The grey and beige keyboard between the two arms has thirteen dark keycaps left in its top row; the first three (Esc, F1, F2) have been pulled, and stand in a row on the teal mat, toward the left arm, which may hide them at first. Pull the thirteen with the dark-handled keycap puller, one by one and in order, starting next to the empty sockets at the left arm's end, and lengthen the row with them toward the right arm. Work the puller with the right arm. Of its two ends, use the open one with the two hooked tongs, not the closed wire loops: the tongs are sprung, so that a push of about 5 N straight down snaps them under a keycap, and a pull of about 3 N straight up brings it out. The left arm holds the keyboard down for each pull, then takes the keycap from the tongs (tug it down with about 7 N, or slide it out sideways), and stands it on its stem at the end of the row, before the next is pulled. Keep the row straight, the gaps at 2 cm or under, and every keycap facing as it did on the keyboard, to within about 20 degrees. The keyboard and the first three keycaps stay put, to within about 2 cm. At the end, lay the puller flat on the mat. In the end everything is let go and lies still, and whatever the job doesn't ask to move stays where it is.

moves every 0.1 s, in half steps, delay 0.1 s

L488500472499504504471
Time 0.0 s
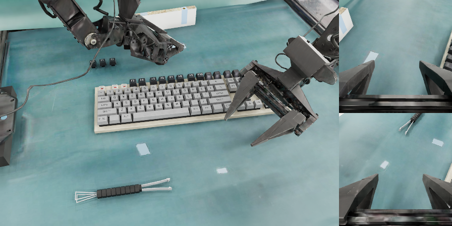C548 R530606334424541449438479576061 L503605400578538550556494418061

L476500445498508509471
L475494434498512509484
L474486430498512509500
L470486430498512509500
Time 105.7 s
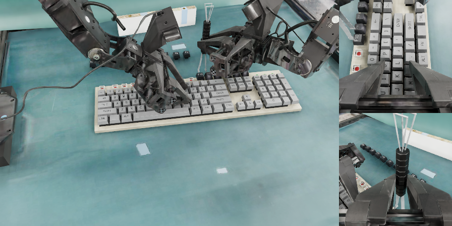C548 R516594387422514561562500579011 L510614365576564512515500401032

R493496490 L492512502
R493496491 L490512501
R497500497 L492510502
L492512502
L492510502
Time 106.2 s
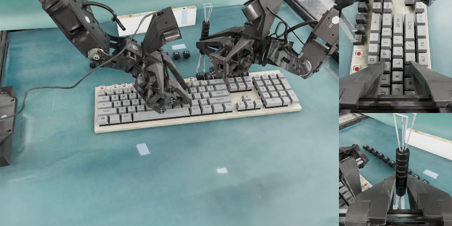C548 R515593385421513561561501579011 L510614365576563512515501401032

L492510502
L492510502
R499502498502504499490 L492510502
R499506496 L492510502
R499512498 L494508502
R500516500 L492510502
R501520502 L492510502
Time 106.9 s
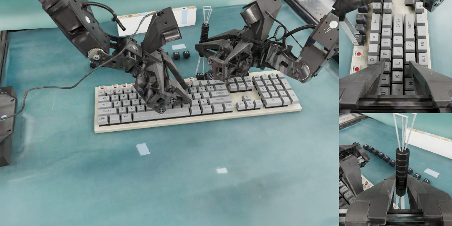C548 R515594385422513562562501578011 L510614365576563512515501401032

R501524502 L492510502
R502528501 L492510502
R502532501 L492510502
R501520502 L492510502
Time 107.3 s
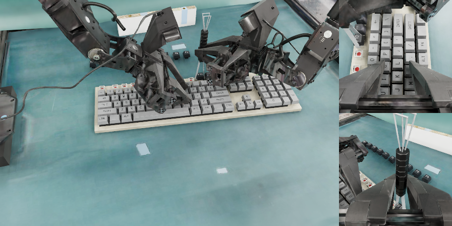C548 R514598385422512562562501578011 L510614365576563512515501401032

R502510501 L492510502
R502494501 L492510502
R502478501 L494508502
R502460501 L492510502
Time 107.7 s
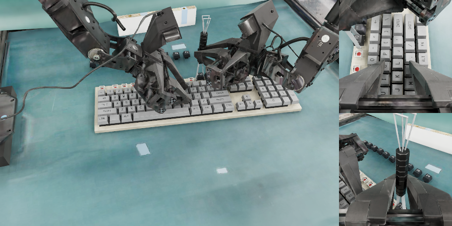C548 R514599385422512562562500578011 L510614365576563512515501401032

R503444503 L492510502
R505444509 L492498502
R507456517 L492486502
R509478539 L494466508
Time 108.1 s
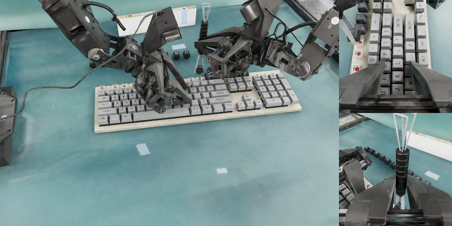C548 R514591384422512561562501579011 L510614365576564512515501401032

R512492557 L496446509
R511500568 L505450540
R509502562 L515462566
R509502554 L519470582
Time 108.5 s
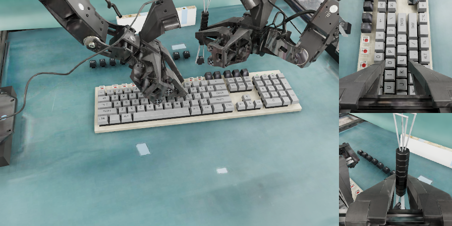C548 R515591392422513561562500578011 L508610368574567511516499401032

R508506550 L520478586505502496500
R508508550 L519486582
R508512550 L520486584
R507520548 L520494584
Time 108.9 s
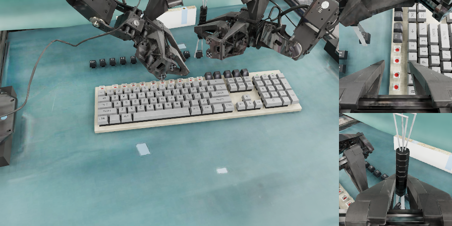C548 R515592399422512561562501579011 L509609382574567512517499401032

R507526546 L519500582
R508530543 L520504576
R510524535 L518498555
R508522529 L517496545
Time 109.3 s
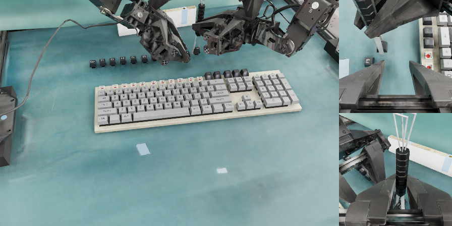C548 R514595405422511561562502579011 L511611396574567512516500401032

R509520524 L517496539
R510520526 L515496537
R511518524 L514494535
R511516524 L513492530
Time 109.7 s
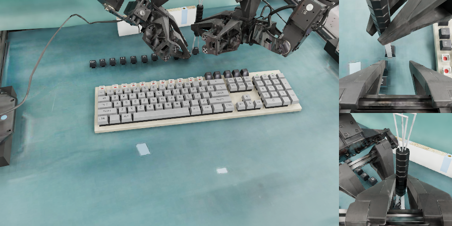C548 R514597408421512561561502579011 L512614402574567511515500401032

R512516520501500496490 L513488525
R512514520 L513488523
R512514520 L513488523
R511514518 L513488523
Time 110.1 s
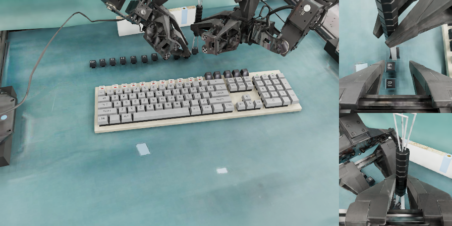C548 R514598409421512560560502580011 L512615405574567511515500401032

R511514518 L512486521501498496500
R511512516 L511484516
R512508513 L512484511
R512508511 L511482509
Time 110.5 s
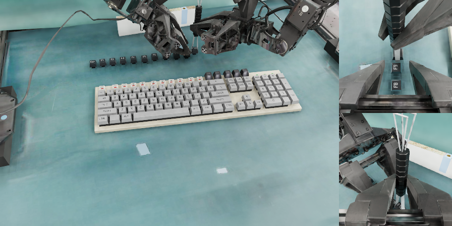C548 R513598410421512560560502580011 L512615407573567511515500401032

R512508511 L510484507
R509506510 L511482509500498494500
R507504509 L511482509500498494500
R505504505 L508484506
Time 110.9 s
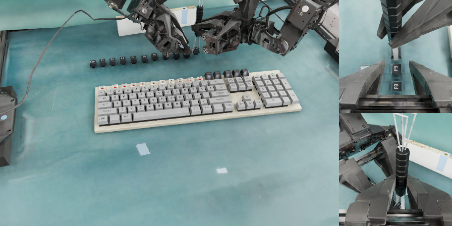C548 R515599411421513560561501579011 L513615407574566511515500401032

R502502501 L504490505
L504492501
L502494501
L502494501
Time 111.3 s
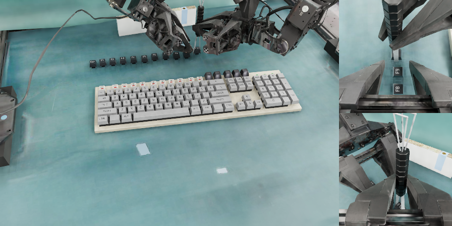C548 R515599412422513561561500579011 L514614408575565512516499401032

L500496500
L500496500
L500496500
hold
hold
hold
L500496500
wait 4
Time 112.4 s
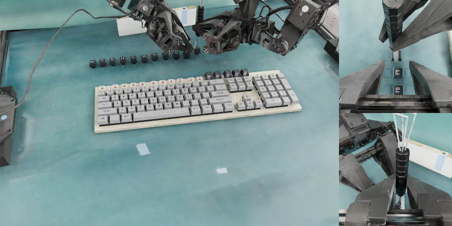C548 R515599412422513561561500579011 L514613408575565512516499401032

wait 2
L513512502
L526526505
L533536505
L532542501
L524536495
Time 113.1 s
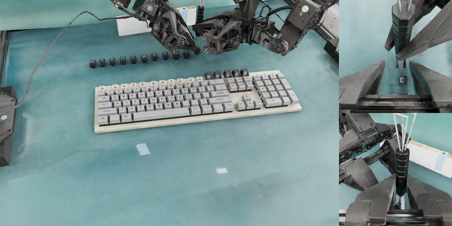C548 R515599412422513561561500579011 L517615410576564513517500401032

L515530494
L510522493499502504494
L507520494499500504494
L506518492
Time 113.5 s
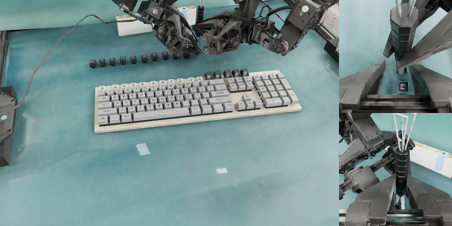C548 R515599412422513561561500579011 L519617411576564513517501401028

L506518492
L505518490
L502514493
L501510496498502501482
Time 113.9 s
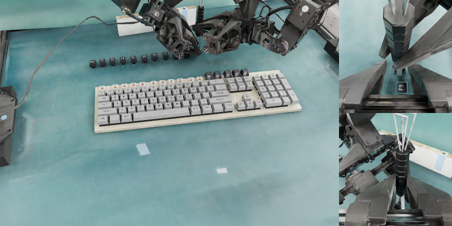C548 R515599412422513561561500579011 L519618410575565513516501401027

L502504499500500500482
L500500500500500500491
L500500500500500500493
L500500500500500500493
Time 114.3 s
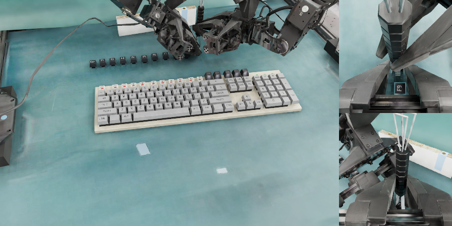C548 R515599412422513561561500579011 L520619409575565512516500401016

L500500500500500500494
R500488500 L500502500
R499472498
R500462500 L498504501
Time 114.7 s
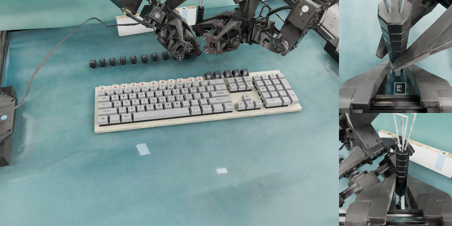C548 R515599412422513561561500579011 L520619409575565512516500401016

R498452501 L498508499
R500450500 L495514495
R502454499 L496518493
R520474503 L496516493
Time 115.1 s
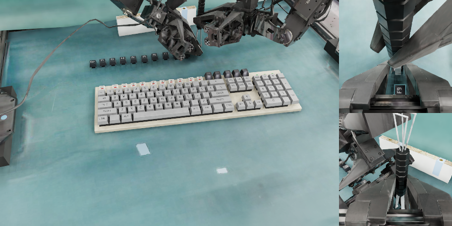C548 R515594412422513561561500579011 L520619410575565513516500401016

R533484505 L494514493
R526488503 L496510493
R516488499 L496510493
R509488495 L495510495499502502517
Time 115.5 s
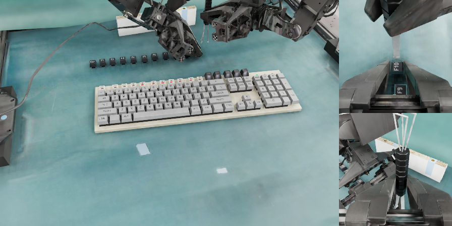C548 R519592413422513561562499579011 L520620410575565513517500401016

R510490493 L496508493501502502517
R510490493 L496506493500500500511
R510490493 L496504495
R509490495 L494474493
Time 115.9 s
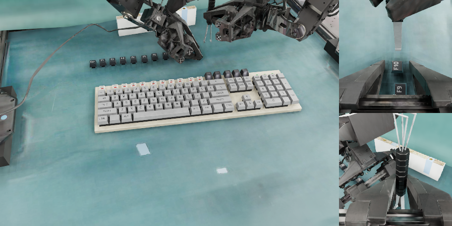C548 R521592412422513561562499579011 L520621409575565513517500401031

R507490494 L491442492
R505490495 L495428495
R501492483 L496436472
R498492471 L492458442
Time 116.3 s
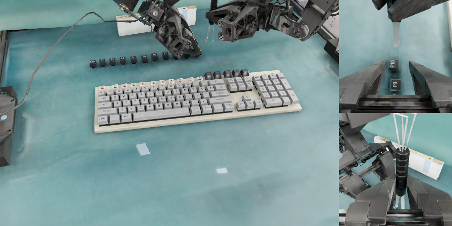C548 R522591412422513561562500579011 L518616407574566512517499401031

R496492464 L495468424
R492492459 L494472421501502498500
R489492455 L493478423
R489494453 L491480426
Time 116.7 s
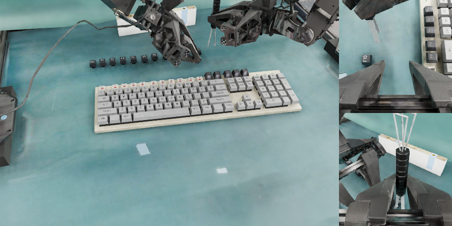C548 R523591406422513561562500579011 L517612394574566511515500401031

R488498451501502502490 L491482424
R488496451 L490482420
R488498451 L490484422
R488498451 L491490424
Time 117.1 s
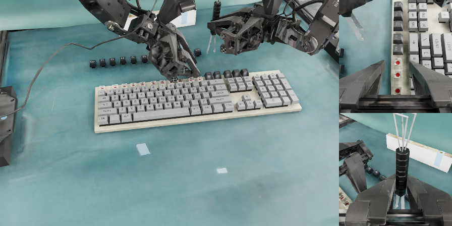C548 R522590399423513562563501578011 L516611380575566511514501401031

R489500455 L491496432
R490500459 L492498442
R491500467 L493498452
R491498477 L496494470
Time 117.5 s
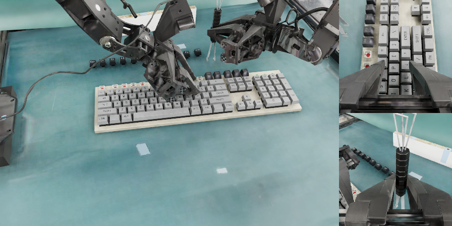C548 R521591392423513562563501578011 L514612368574566511514501401031

R491500476 L497498490
R492502471 L500500500
R491504467 L501502504
R492504471 L499508504
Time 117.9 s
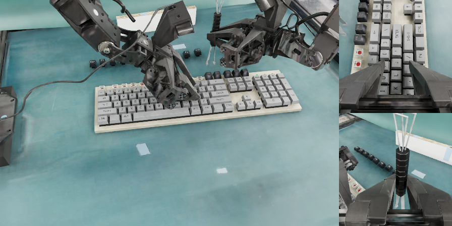C548 R521591389423513562563501578011 L514612365575565512516500401031

R492500479 L497508503
R492504488 L495514504
R493506491 L495520505
R493508491 L493524506
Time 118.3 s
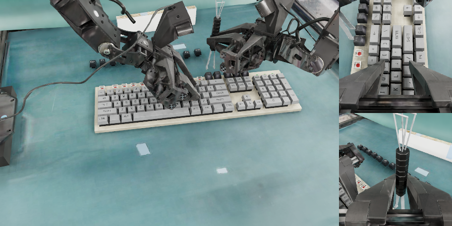C548 R521592387423513562563500578011 L514612365576564512516500401031

R493506491 L494522508
R493502491 L494516508
R493500491 L494512508
R493498491 L494510508
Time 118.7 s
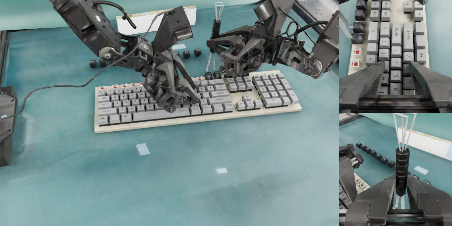C548 R521593387423513563563500578011 L514614365576564511515500401031

R493498491 L492512509
R493496490 L493512506
R495498491 L493512506
R496500495 L493510506
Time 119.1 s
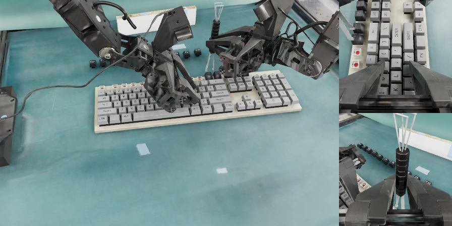C548 R520593386423513562563500578011 L515614365576564511515500401031

L491510507
L493510506
L491510507
L493510504
L493508506
R501504502 L493510506
R501508502 L493510506
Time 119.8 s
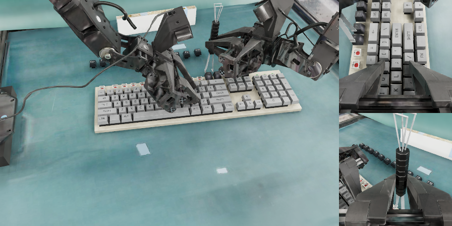C548 R520593386422512562562501578011 L515614365576564512515500401031

R502512501 L493510506
R502516501 L493510504
R500522500 L493510506
R500526500 L493512504
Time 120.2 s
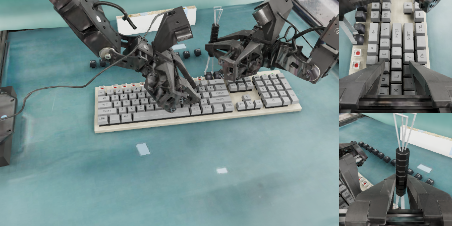C548 R520595386423512562563501578011 L515614365576563512515500401031

R500526500 L493510506
R502528501 L491510505
R502520501 L491510505
R502512501 L493510504
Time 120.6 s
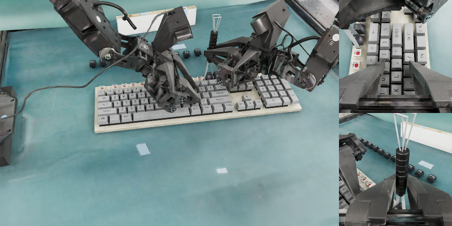C548 R520599386422511562562501578011 L515614365576563512515500401031

R504494501 L493508506
R504478501 L493510504
R504460501 L493510504
R502444501 L493510504
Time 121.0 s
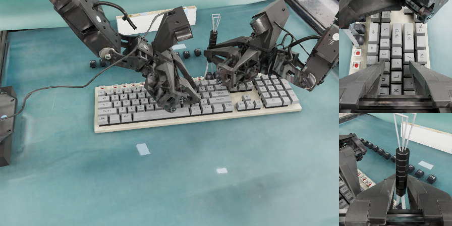C548 R519598386422512562562500578011 L515614365576563512515500401031

R505446509 L493498504
R508460514 L493488504
R514480535 L495466510
R516494558 L498446513
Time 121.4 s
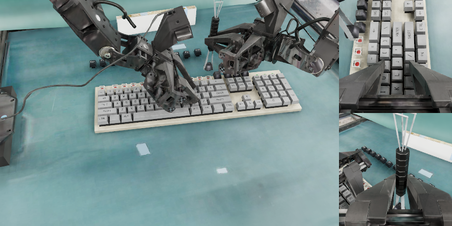C548 R519590386422512561562501579011 L514614365575565512515500401031

R516500564 L510448541
R515502560 L519458565503502495500
R514504550 L525468580505502495500
R513508546 L525474587507502496500
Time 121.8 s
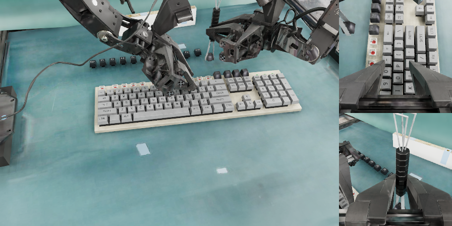C548 R521591395422512562562501578011 L513610372574567511517498401031

R511512547 L526482582505504496500
R509514547 L526484582505504496500
R510512535 L522484554505504496500
R511518532 L520492555505502496500
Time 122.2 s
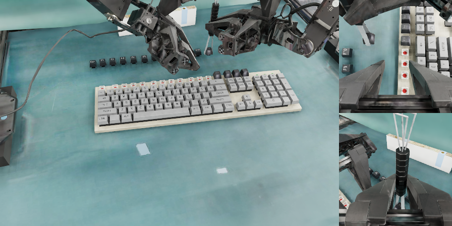C548 R521592402422511562562502578011 L515609387574567512517499401031

R510528535503498495490 L524498562
R509532539502500493490 L526500570
R510524537503502495490 L520496561
R512522528 L519494551
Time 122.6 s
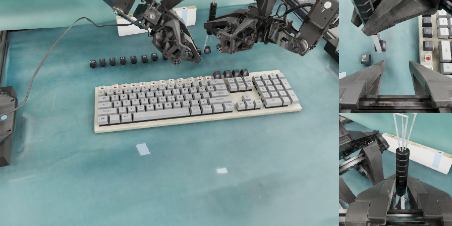C548 R521595407422511561561502579011 L517612396573567512516500401031

R510520522 L520492540
R510520522 L521492538
R512518521 L518490534
R512516520 L516488529
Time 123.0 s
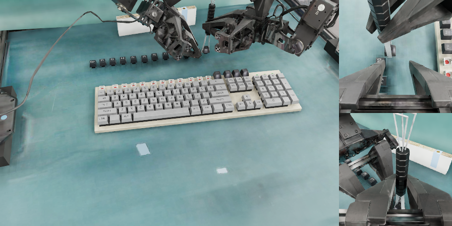C548 R521597409421511561561502579011 L518614403573567512516500401031

R513514517 L517484524
R511512518 L515486523
R513512515 L515486523
R513514515 L515484525
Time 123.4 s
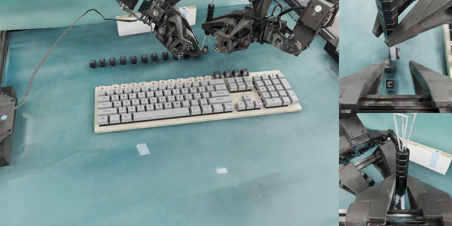C548 R520598411421511560561502579011 L519615406573567511515500401031

R513512515 L515482523
R514514513 L515482515
R514514513500502494490 L513480511
R513514511500502494490 L512480507
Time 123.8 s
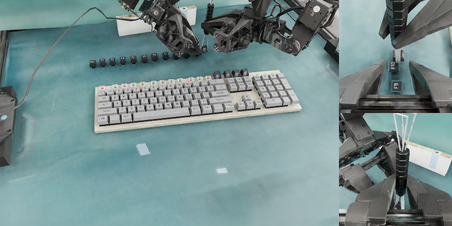C548 R520598411421510560561502579011 L519616408573567511516500401031

R516514512500502494490 L512478507
R516512512500502494490 L512478507
R513512511500504494490 L512478507
R511512509500502494490 L510480505
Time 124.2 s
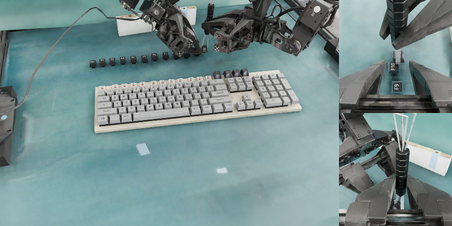C548 R520598411421510560560502580011 L520616408574567512516500401031

R511510509 L507484504
R511512509500502494490 L505488503
R511512509500504494490 L504488501
R511512509500504494490 L504490499
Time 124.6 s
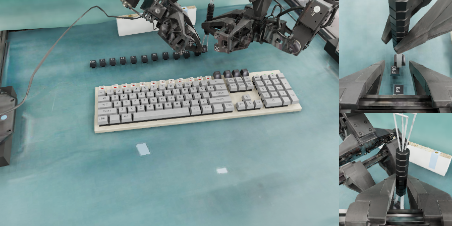C548 R520598411421510560560502580011 L520615409574566512516500401031

R511510509 L504490499
R510512507 L504492499
R510510507 L502494499
R509510508
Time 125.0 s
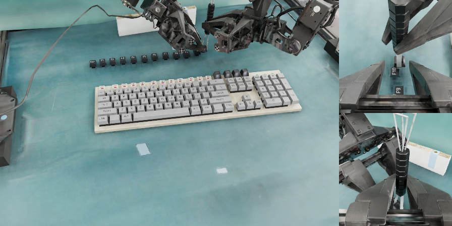C548 R521598412421510560561502579011 L521614409575565512516500401031

R510510505
R510510507
R509510508
R508510506
R508510506
R508510506 L508512500
R508508506 L514526498
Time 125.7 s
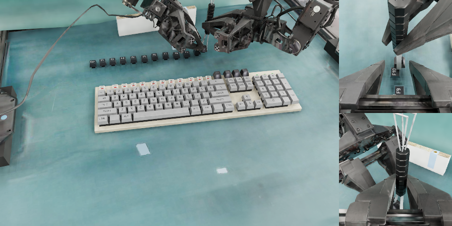C548 R521598412421510561561502579011 L521613409575565513516500401031

R508508506 L516534498
R508510506 L513544494
R508510506 L507540496
R508508506 L503532497
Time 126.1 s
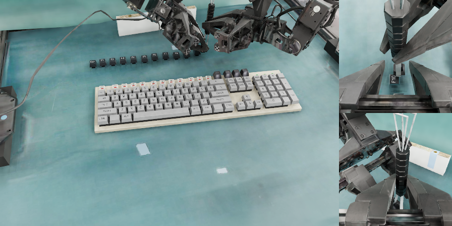C548 R521598412421510561561502579011 L524615410576564513516501401031

R508510506 L499528496497500505495
R508508506 L497526497497500505495
R508510506 L497524497
R508510506 L497524497
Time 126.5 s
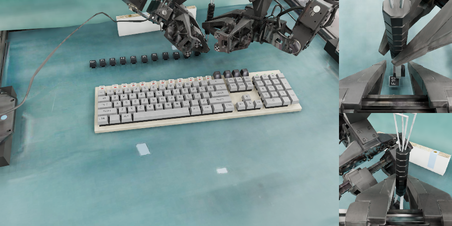C548 R521598412421510561561502579011 L524616410576564513516501401027

R508508506 L496526495
R508510506 L496520495
R508510506 L499510496501500502481
R508510506 L499504498500500500481
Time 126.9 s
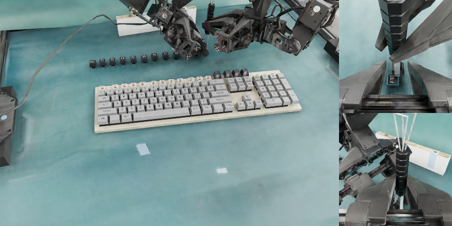C548 R521598412421510561561502579011 L524618409575565513516500401022

R508510506 L499504498500502500491
R508508506 L498502501500502500494
R508508506 L499504498500502500494
R508510506 L498504501500500500494
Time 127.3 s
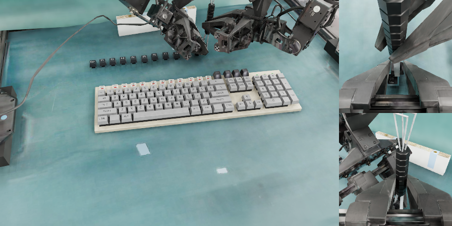C548 R521598412421510561561502579011 L524618409575565512516500401015

R508496506 L499504498
R508484506 L499504498
R508470506 L498508499
R508460506 L498508501
